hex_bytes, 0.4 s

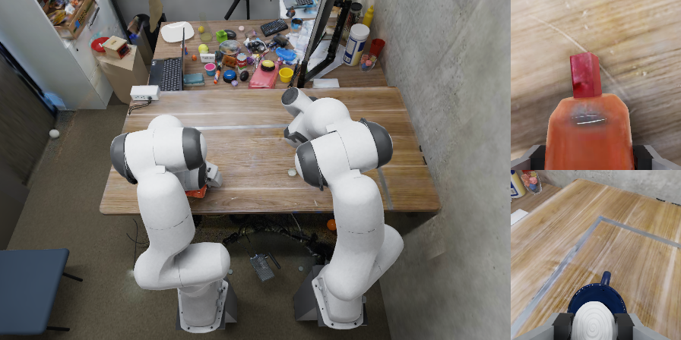R 243 988 823, 48 84 27, 49 0 -87, 28. L -256 1153 620, 0 100 0, 97 0 -26, 53. Camera 1179, -1 86 51, 100 1 0

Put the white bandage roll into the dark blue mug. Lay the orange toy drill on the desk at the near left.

80B8178D9800800800B197FB7FD7E6800800800000
